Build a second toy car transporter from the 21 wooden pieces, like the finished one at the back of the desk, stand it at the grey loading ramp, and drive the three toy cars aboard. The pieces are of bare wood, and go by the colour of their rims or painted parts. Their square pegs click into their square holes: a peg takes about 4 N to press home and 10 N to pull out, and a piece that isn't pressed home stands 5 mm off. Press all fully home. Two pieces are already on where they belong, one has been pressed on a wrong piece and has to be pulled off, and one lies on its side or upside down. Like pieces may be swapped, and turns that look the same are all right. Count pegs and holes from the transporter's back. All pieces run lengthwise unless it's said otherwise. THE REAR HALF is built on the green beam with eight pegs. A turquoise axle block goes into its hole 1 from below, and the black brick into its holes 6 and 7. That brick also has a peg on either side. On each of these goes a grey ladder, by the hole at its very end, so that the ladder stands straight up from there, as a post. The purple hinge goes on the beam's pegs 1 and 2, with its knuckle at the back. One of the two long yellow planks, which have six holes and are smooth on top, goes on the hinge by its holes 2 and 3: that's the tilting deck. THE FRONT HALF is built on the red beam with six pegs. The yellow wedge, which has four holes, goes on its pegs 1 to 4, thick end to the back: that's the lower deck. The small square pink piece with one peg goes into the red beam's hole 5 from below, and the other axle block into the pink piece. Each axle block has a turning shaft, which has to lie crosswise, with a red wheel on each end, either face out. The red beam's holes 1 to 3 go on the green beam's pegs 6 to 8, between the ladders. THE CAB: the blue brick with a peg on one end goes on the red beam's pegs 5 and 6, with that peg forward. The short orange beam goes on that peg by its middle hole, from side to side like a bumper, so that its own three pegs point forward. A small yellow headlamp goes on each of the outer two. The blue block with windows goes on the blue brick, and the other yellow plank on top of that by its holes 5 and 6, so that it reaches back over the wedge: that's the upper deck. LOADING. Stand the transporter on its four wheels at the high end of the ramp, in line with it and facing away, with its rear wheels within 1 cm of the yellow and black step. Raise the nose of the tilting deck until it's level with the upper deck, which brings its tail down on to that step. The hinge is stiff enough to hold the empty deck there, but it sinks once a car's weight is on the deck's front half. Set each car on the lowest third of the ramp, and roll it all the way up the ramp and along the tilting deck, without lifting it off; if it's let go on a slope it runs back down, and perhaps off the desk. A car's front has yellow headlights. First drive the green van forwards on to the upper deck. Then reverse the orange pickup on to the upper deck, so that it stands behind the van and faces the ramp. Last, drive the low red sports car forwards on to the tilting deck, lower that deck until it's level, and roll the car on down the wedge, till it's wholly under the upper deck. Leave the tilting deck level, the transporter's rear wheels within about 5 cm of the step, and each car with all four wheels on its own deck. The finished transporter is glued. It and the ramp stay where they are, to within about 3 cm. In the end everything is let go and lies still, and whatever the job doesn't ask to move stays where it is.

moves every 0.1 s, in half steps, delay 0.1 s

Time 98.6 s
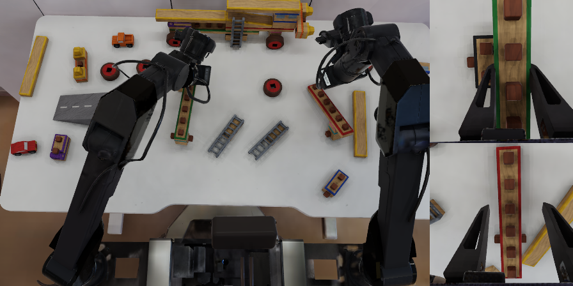C571 R571716362495599516595500532052 L482724374506587549599501487031

R496504502 L498496504
R496502502 L500492504
R496500502 L500492504
L502490504
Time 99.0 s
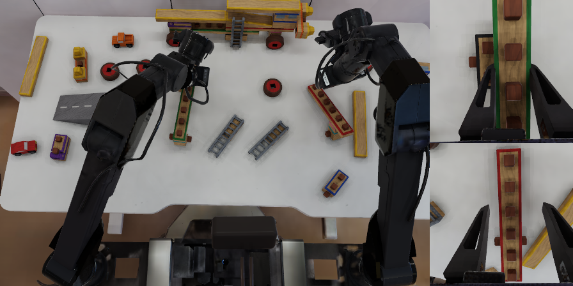C571 R571717362494599516595500532052 L481725374505587549599501487031

R496500500 L502490506
L500492504
L500494502
L500496502
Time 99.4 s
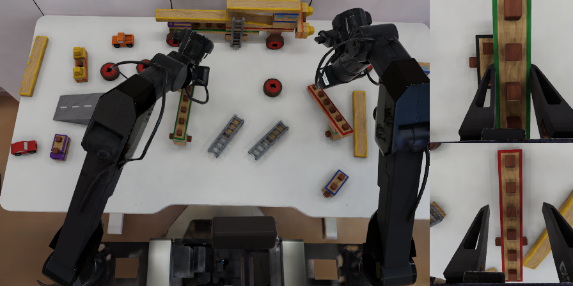C571 R570717363494599516595500532052 L481724374506587550599501487031

hold
hold
hold
R500526498 L488506503
R498552496500500498500 L474512505
